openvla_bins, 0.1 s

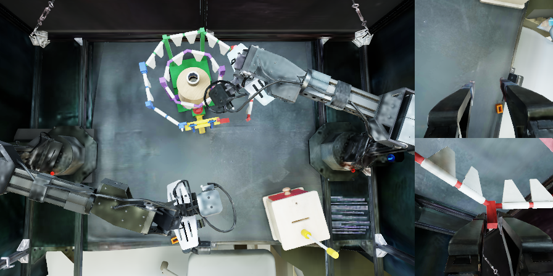R 133 -158 649, 22 -7 97, -55 -83 7, 12. L -16 198 642, 48 21 85, 28 88 -37, 31. Camera 857, 2 -9 -100

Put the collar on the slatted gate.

128 128 128 128 128 128 0 125 134 131 129 126 129 133
